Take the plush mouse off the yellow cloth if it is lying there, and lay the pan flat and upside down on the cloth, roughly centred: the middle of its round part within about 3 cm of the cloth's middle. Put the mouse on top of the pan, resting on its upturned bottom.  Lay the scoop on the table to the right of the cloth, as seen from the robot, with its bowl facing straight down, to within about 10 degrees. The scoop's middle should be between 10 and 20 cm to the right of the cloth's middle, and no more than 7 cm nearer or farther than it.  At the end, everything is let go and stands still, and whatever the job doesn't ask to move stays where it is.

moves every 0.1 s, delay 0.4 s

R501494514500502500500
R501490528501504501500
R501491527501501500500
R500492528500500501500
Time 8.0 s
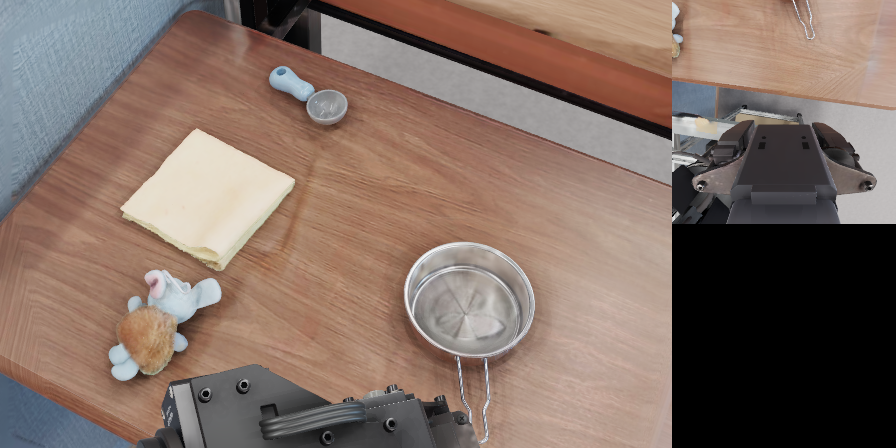C557 R503623282503599511406499534056

R501489531500503500500
R500490529499501500500
R499492529499501500500
R499492530499503500500
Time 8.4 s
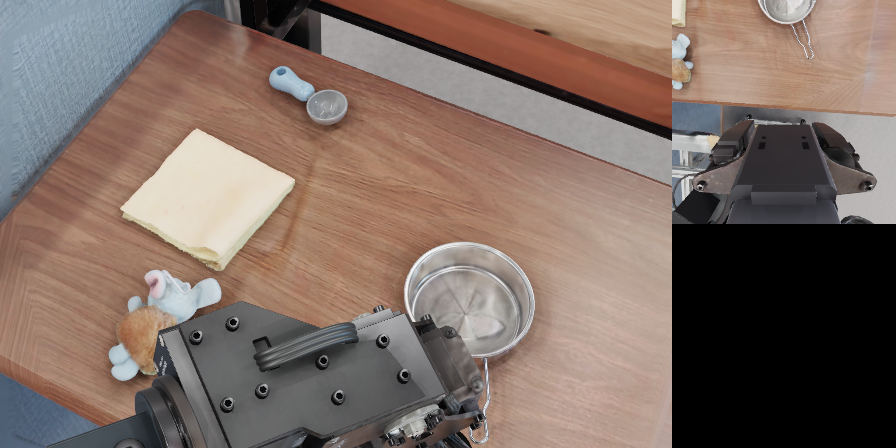C557 R503619291505599513409499541056

R498492529499502500500
R499497518
R499498514498499501500
R499497514499501500500
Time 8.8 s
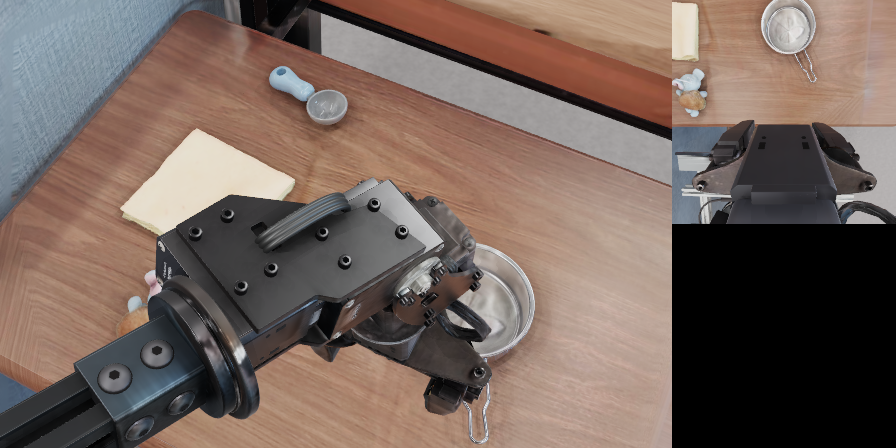C557 R504615301507599514412500547056

R498498514499501500500
R498499511
R499500509
R499500508498500500500
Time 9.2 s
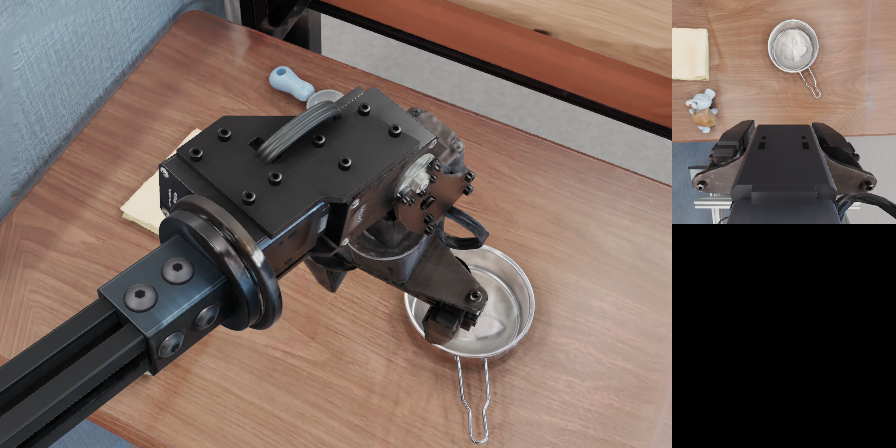C557 R504611311509598515414500550056

R499500507
R499500507498501501500
R499500508
R499501504
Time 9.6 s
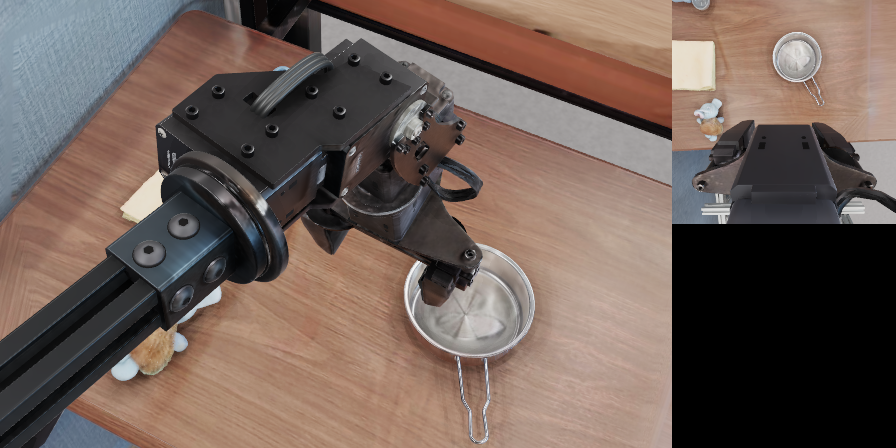C557 R504610315510598516414500551056

R499502501
R499503500
R499503499
R499502500
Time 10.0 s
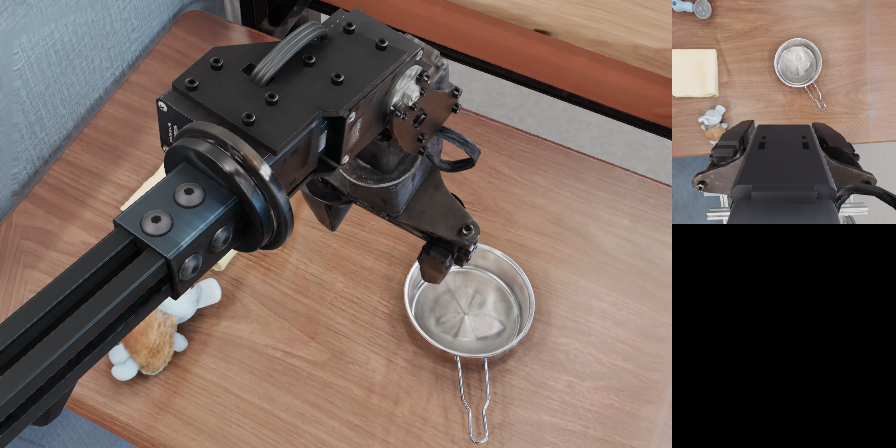C557 R504609318511598516415501553056

R499502500
hold
hold
hold
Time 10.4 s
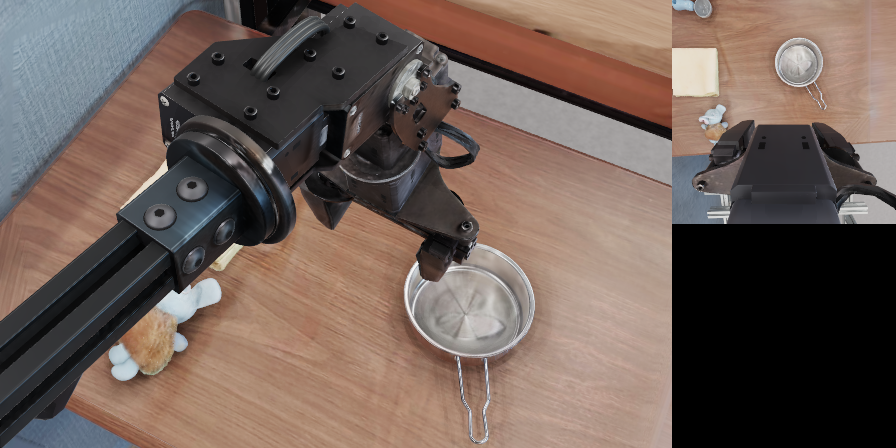C557 R504609318510598515415501553056

R509512500504495500500
R518524501508490499500
R519525500508493500500
R519527499508494501490
R521529500510491500490
R517524497507495500494
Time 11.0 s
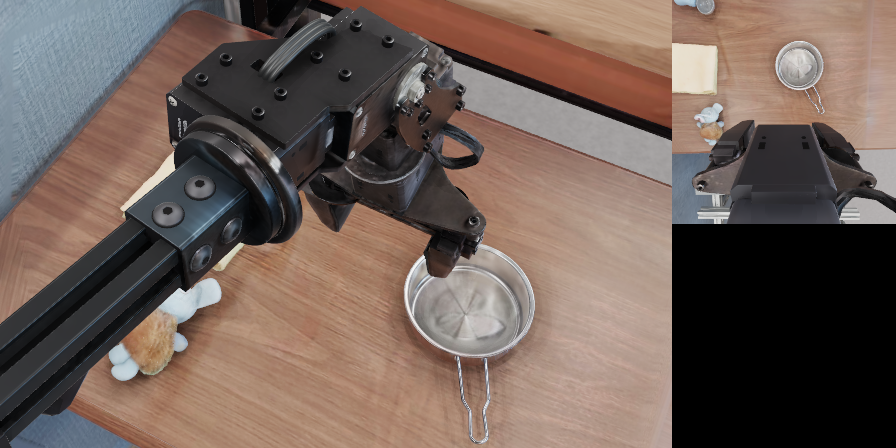C557 R505610318511598516412502548056

R517525496507496500493
R519528500509492498493
R514521497505496500500
R512521496505497500500
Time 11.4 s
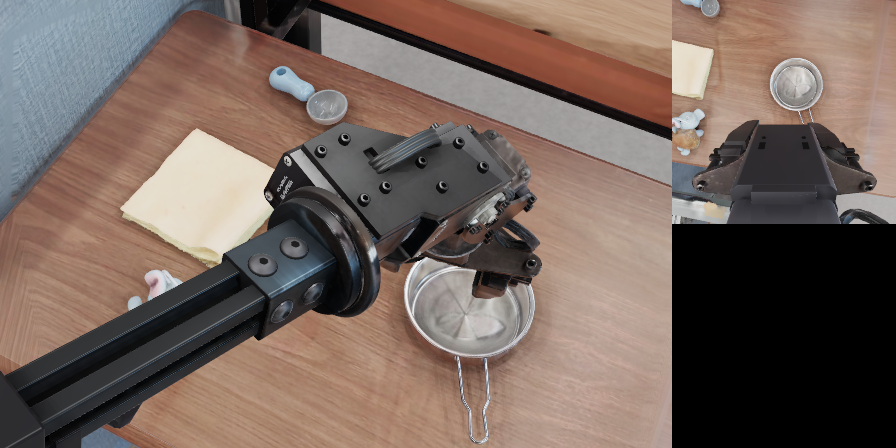C557 R513622319508595530405498532047

R515524499508494497500
R511521497505498500500
R509517496504499500500
R510516498506496498500
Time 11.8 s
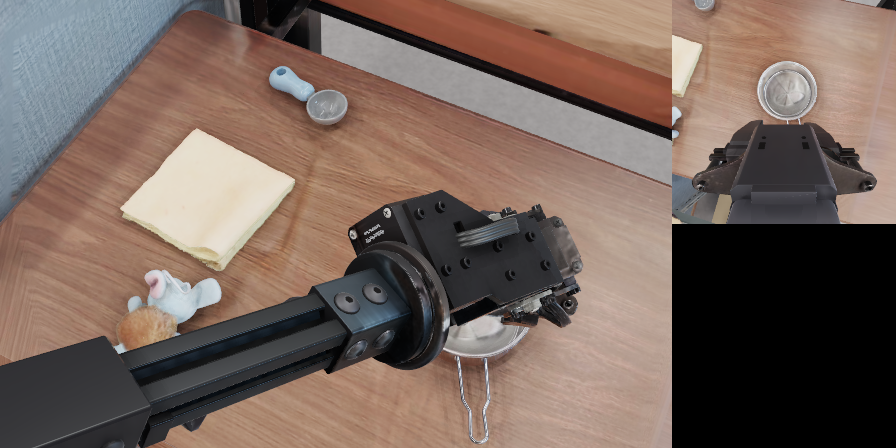C557 R519630319507593537403498523040

R509518496505497499500
R507513496503500499500
R505511496502500499500
R504509497503499498500
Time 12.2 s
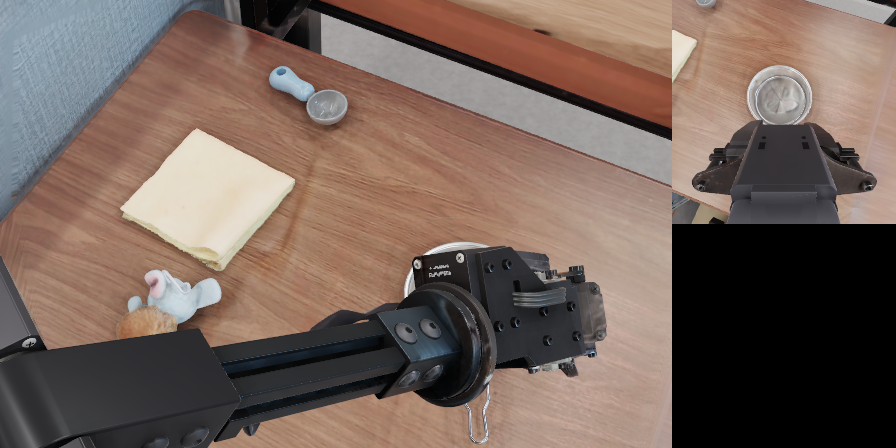C557 R523637320505588547401499511040

R505509496503500499500
R505509496502500499500
R505509496502500499500
R504508497503500499500
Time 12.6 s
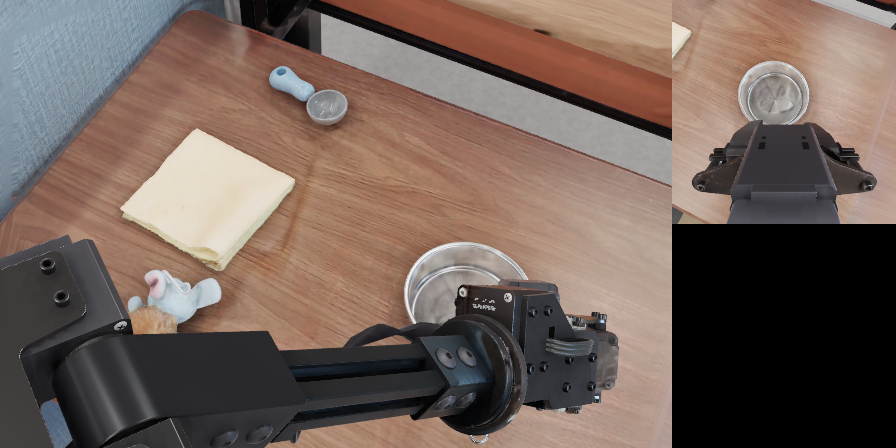C557 R525642319504586551400501506040

R504508496
R503505496
R503502497
R502501498
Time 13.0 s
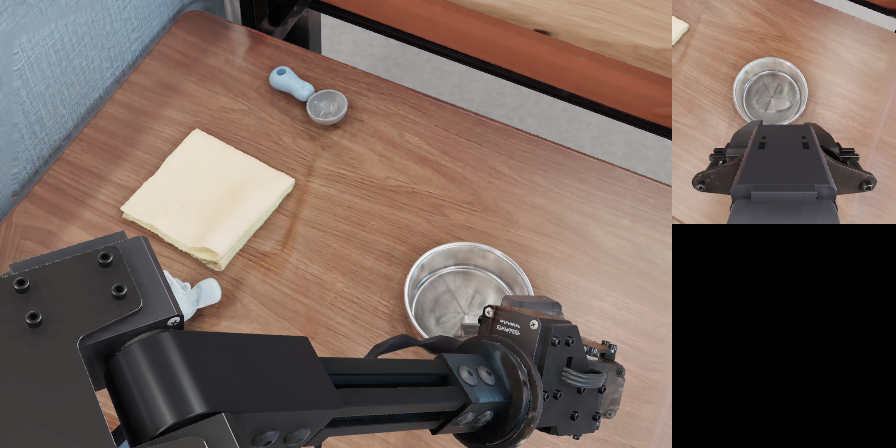C557 R527645319503584554400502503040

R502501498
R502501498
R502501498
R501501498
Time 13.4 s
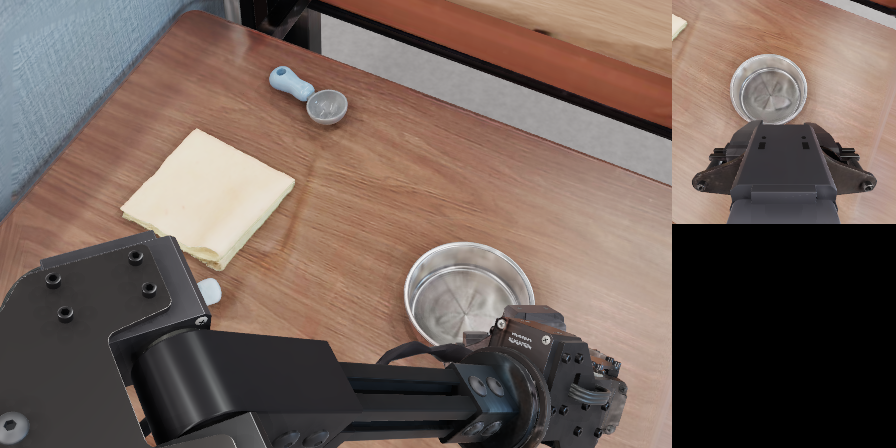C557 R527647318503583555400502502040

hold
hold
hold
R493501488501499500500
R487502475
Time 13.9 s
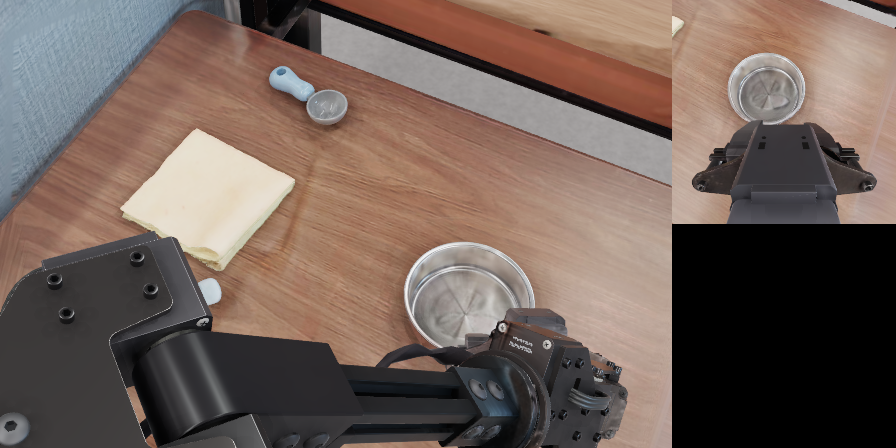C557 R527647318504583555400502504040

R487510473
R492515478
R494519488
R499518496
R499514499
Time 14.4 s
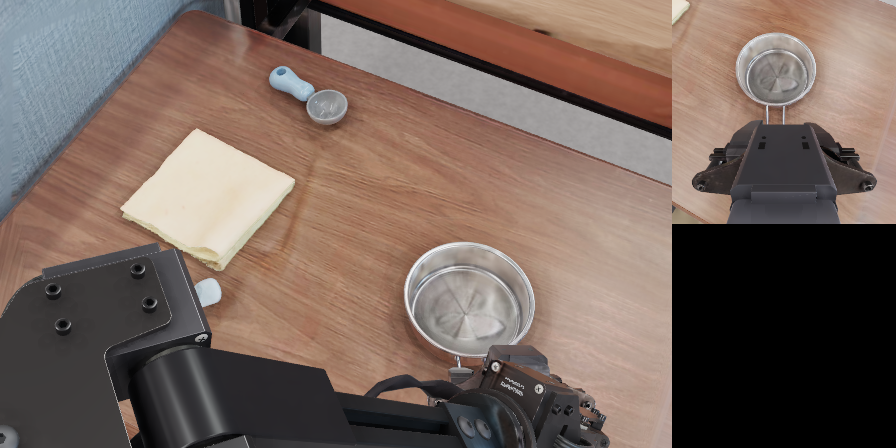C557 R524650312503584555400502503040

R498510500
R499504500500499500494
R499502500499499500494
R500500500500500500488
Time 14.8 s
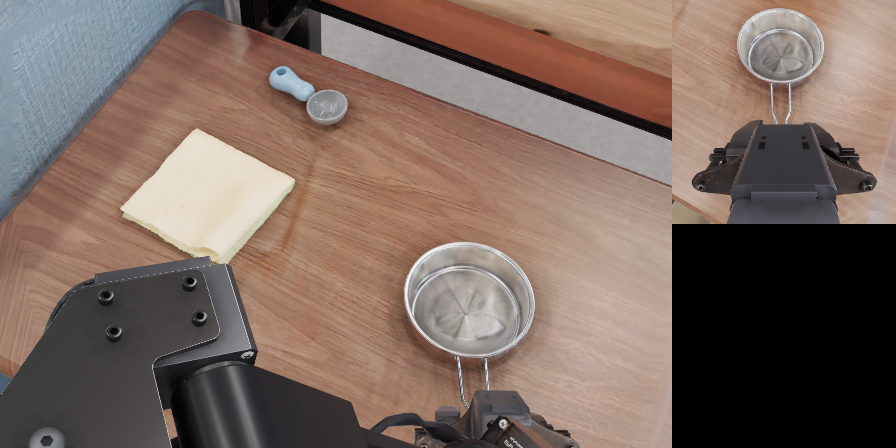C557 R523656308504583556400503503040

R500501500500500500488
R499500500500499500488
R499500500500499500488
R499500500500500500488
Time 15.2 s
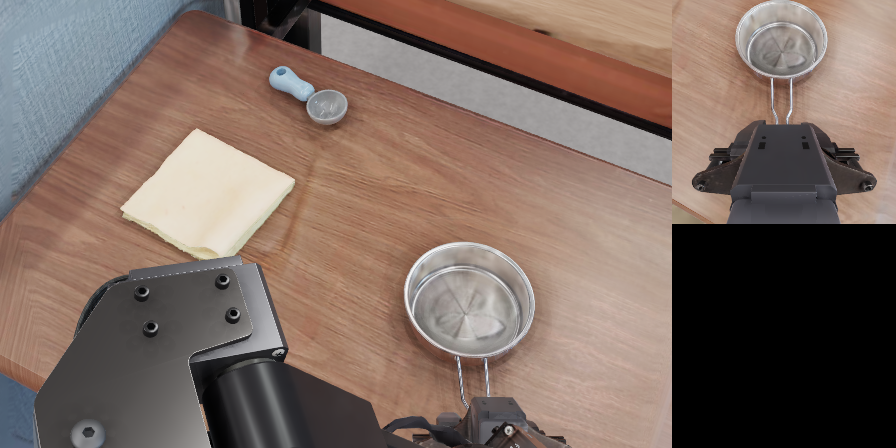C557 R523657308504583556400503503033

R500500500500500500490
R500500500500500500492
R499500500500499500495
R500500500500500500495
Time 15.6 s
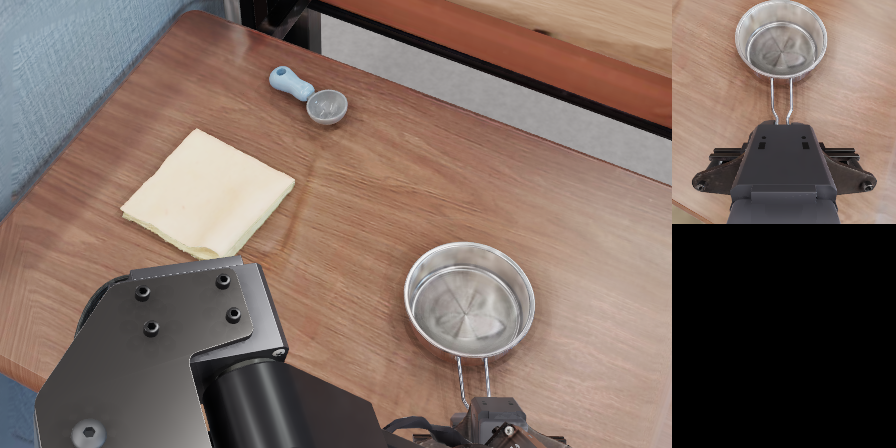C557 R523657308504583556400503503017

R501482501500500500504
R502465501
R504471503
R504486503
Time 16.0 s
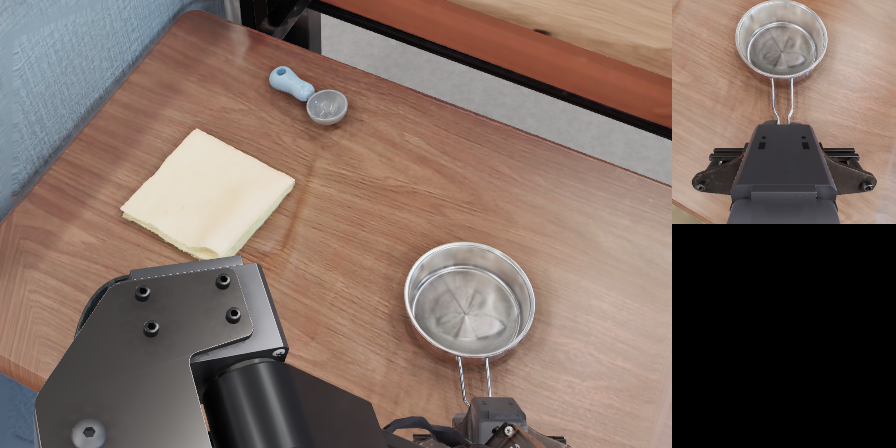C557 R523657308504583556400503503014

R503495502
R502496502
R502496502
R502496502
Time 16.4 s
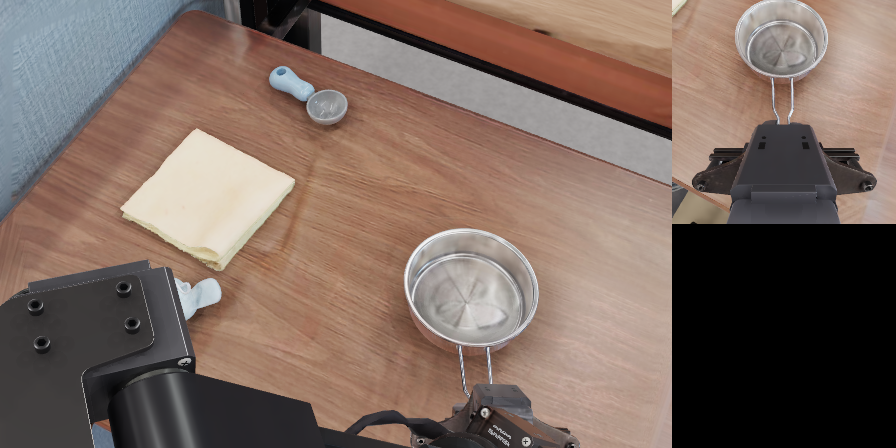C557 R522651307503584554400501504014

R501496502
R501498501
hold
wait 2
R495495505498502508500
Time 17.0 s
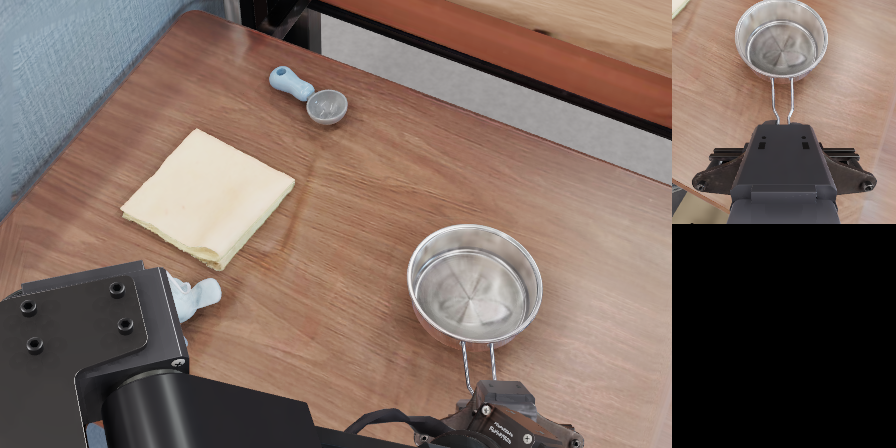C557 R522650307504583555400501504014

R488491510495504516500
R488489514494503516500
R487489515494502516500
R487488515494503515500
R487489515493503515500
R487488515493503516500
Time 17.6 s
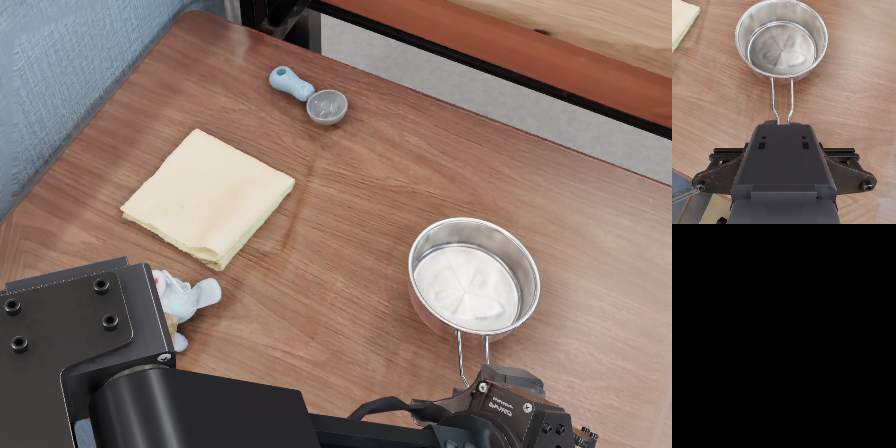C557 R520648309496585552401489510014

R487488515492503516500
R487490514491503516500
R487490514492503516500
R486492514491503516500
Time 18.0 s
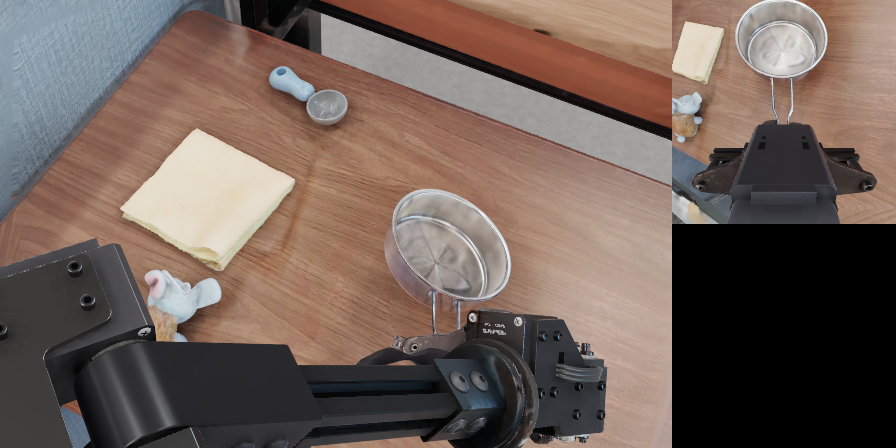C557 R514643314478586545408466519014

R487492514490503516500
R487491514490502517500
R487492514491503516500
R487492514491503516500
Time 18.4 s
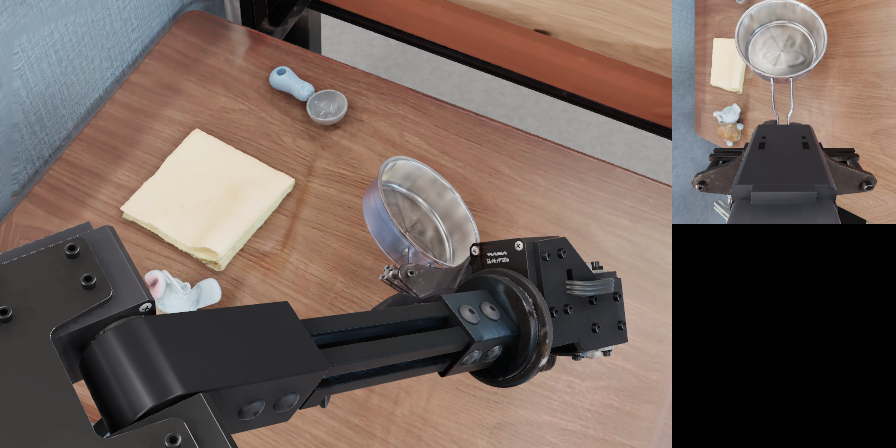C557 R509635321458583538422446531014

R487492514490503517500
R487492516491504517500
R487492516491504517500
R487492516490503517500
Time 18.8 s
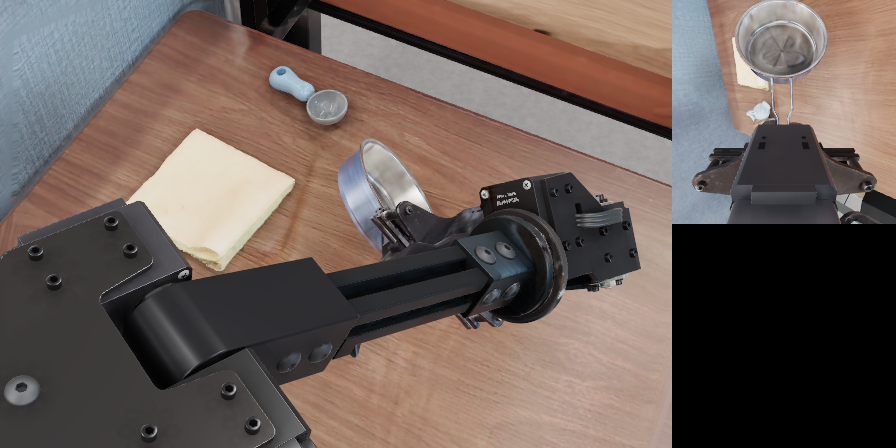C557 R504629325442576529438436544014

R488492515490503517500
R488494515490504517500
R488494516490504517500
R488495516490503517500
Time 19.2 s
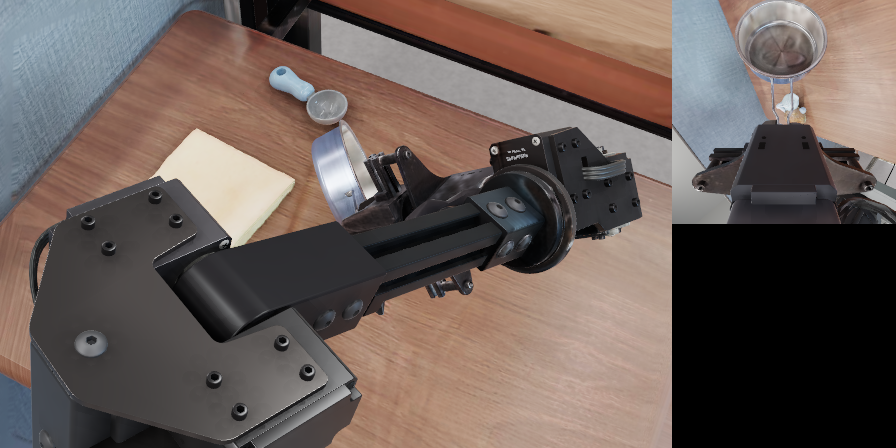C557 R499624331427564523457431558014

R489496515490503517500
R489497514490503517500
R489498515490503517500
R489499515489503517500
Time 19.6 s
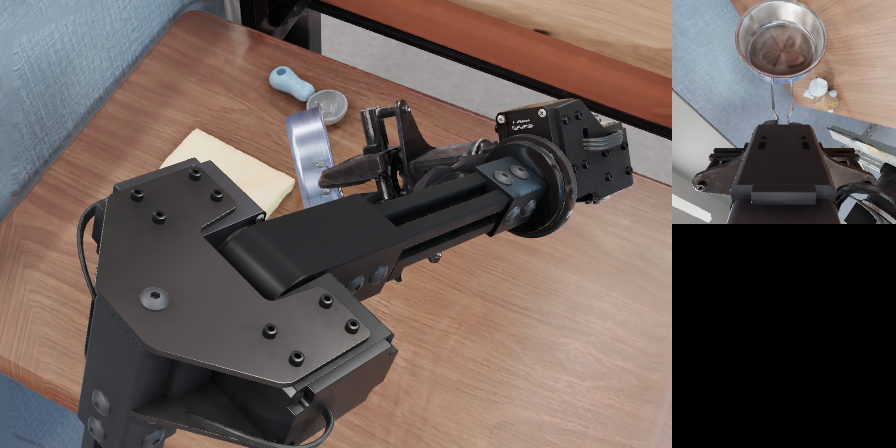C557 R495620337415549519478433571014

R490500514489503517500
R490502514489503517500
R491504514488503517500
R491505514488503517500
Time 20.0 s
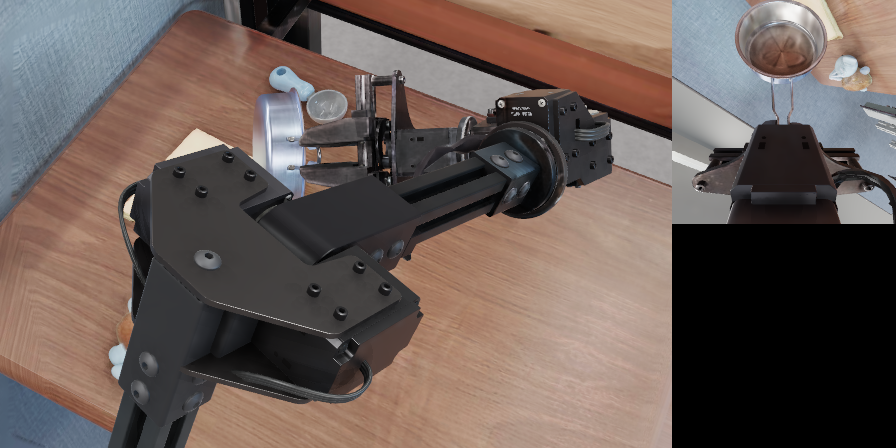C557 R492617343407531518497442581014

R491506514488503516500
R491509514487503516500
R492510513487503516500
R492513512487503516500
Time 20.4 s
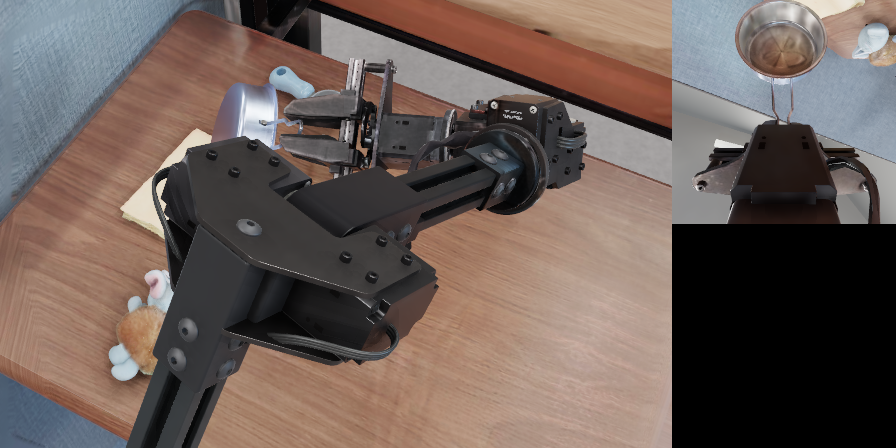C557 R489616348403512520513458590014

R493514512487503515500
R495516510488503514500
R495518509489503512500
R500521504492502504500
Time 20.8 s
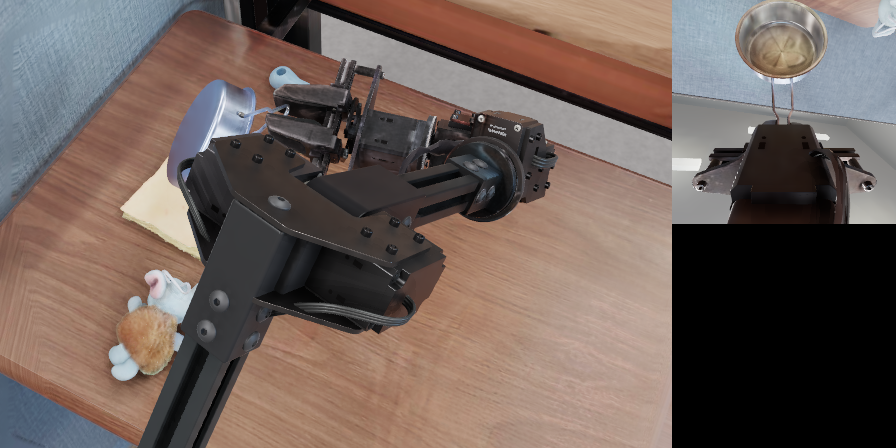C557 R487619354403495524524479595014

R505525500495501497500
R512528498495501489500
R517532496494501483500
R519537495493502480500
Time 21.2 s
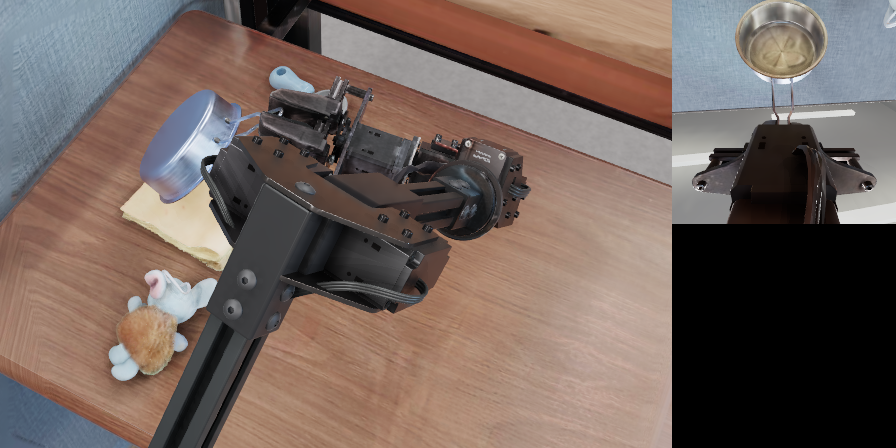C557 R486624358406483529529498596014

R517538496494503482500
R509527498496502489500
R506523498496501491500
R505523498496501489500
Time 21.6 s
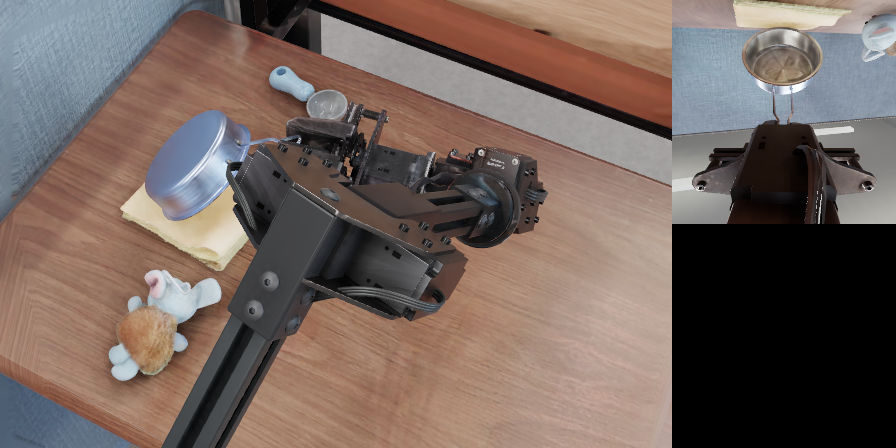C557 R488631357404496527527499596014

R504524498496501490500
R503521499497501492500
R502516499498501495500
R501514499498500496500
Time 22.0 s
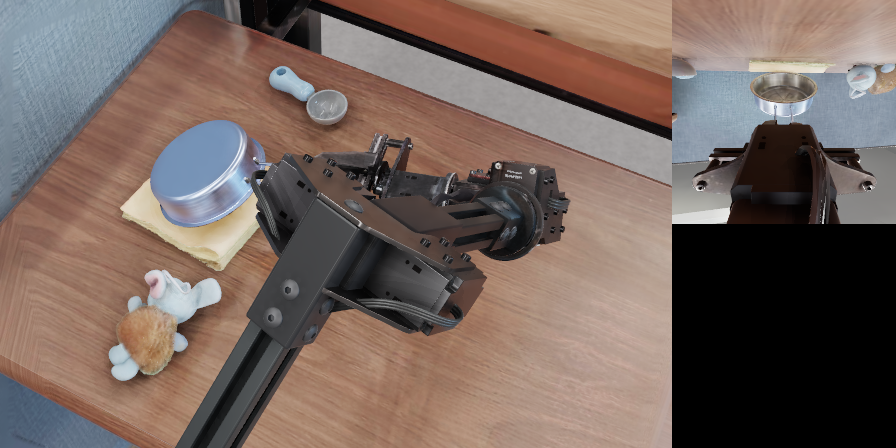C557 R493642356406518529529500596014

R501514499498500495500
R502515499498500495500
R501515499498501495500
R501515498498501495500
